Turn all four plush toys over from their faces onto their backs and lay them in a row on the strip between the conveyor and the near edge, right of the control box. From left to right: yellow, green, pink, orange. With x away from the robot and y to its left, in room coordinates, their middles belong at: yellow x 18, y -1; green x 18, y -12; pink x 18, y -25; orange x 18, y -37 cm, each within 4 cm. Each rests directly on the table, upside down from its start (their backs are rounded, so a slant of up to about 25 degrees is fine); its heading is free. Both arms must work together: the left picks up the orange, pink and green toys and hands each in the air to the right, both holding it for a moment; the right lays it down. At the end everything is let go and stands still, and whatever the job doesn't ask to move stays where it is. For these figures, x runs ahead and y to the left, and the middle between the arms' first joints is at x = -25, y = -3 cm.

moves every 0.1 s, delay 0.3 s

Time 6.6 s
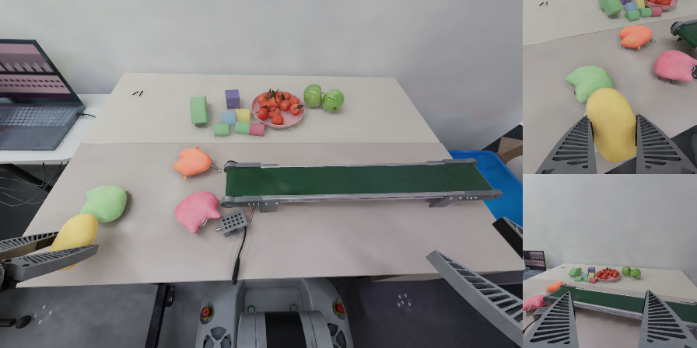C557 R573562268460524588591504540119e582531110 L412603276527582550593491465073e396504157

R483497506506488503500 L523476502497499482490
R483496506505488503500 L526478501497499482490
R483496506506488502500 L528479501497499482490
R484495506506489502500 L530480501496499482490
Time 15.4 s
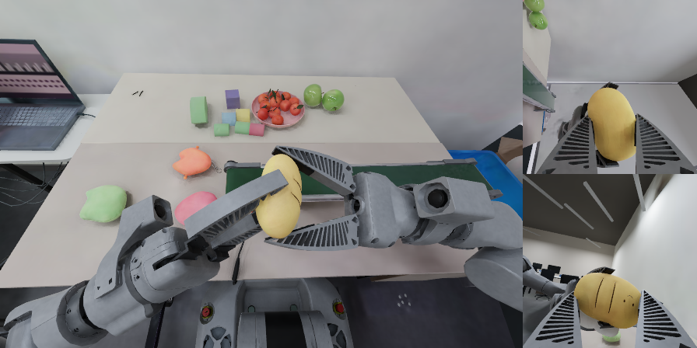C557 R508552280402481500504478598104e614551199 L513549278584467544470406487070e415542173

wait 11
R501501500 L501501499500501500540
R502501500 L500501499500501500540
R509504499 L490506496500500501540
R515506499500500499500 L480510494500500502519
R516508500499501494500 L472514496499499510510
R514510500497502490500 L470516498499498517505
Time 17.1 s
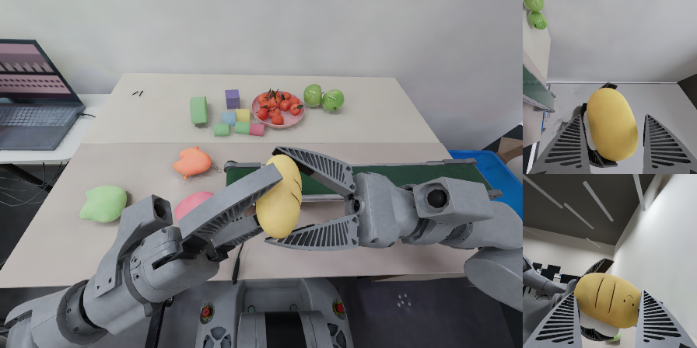C557 R508553280402482500504478598104e614551199 L512549278584467543470406486105e414541173

R510512499496502487500e535477493 L472514498499499519500
R508513498496502486500e533476494 L475515498499499519500
R507512499497501486500 L474515500499498519500
R507511501497502487500 L474516501499498519500
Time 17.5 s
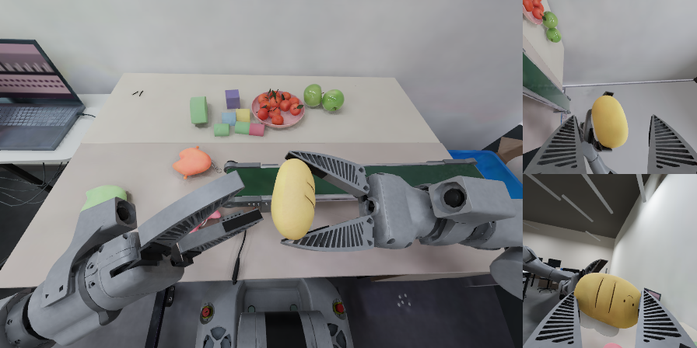C557 R513555280400490502503480598103e621547198 L502554277587481545485402487118e408534169

R506512501497502487500 L472516502499498519500
R505512500497501487500 L471515503500498519500
R504513501497501487500 L471517504499498519500
R503513502497502487500 L470517505499498519500
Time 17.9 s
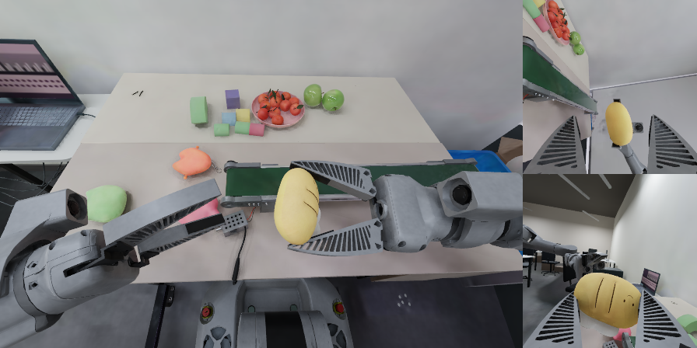C557 R516560280400509504503485599103e631538196 L490559278587505548513402488118e401522165

R502513502497502487500 L468516506499498519500
R502514501497502487500 L468516505499498519500
R502514502497502487500 L469517505499499518500
R501514502498501487500 L469517505499499518500
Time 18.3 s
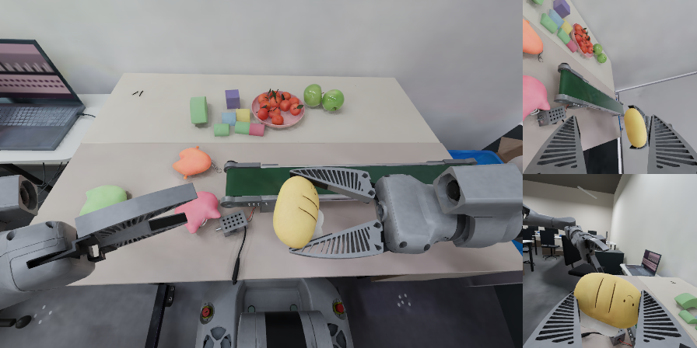C557 R517566279404527505502489599103e637532197 L477566280581529551539409490118e398512163

R501508502499501492500 L480511503500499512500
R500508501498501492500 L481511502500499511500
R500514501497501489500e495503507 L472515506499499515500
R500509502499501492500e495505506 L479510505499499511500
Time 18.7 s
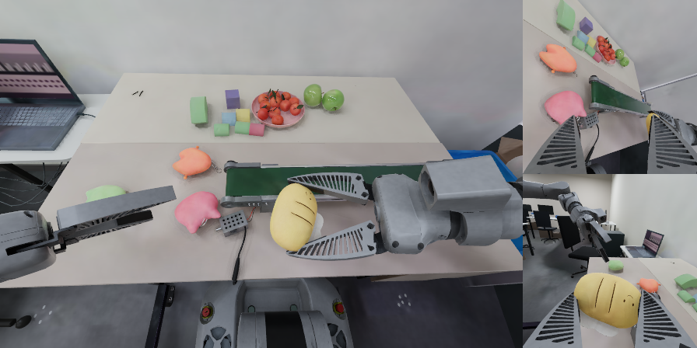C557 R517571280409542506503493600103e639527199 L465571283571547553559420492118e396505163

R497509499498501493500 L478510505500499512500
R498516497497501490500 L471514506500499515500
R498509501498500493500 L479509505500499511500
R498508502499501493500 L478509506500499512500
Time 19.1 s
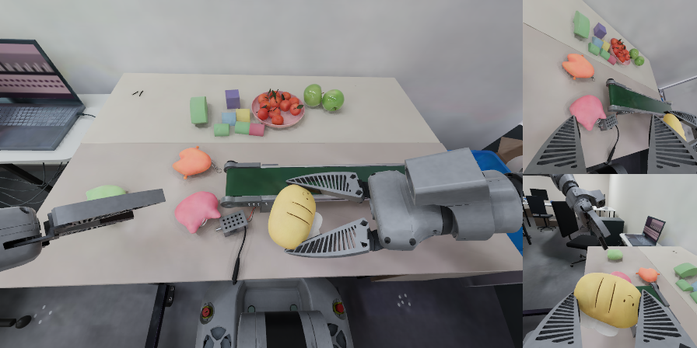C557 R518575281416553506504495600103e637528202 L456576285560560554573432494118e395502164

R499514501498501490500 L471512508500499516500
R498509501498501492500 L478508507500499512500e500500505
R498508503498501493500 L478508507500499511500e500502505
R498514501498501490500 L472511508500498515500
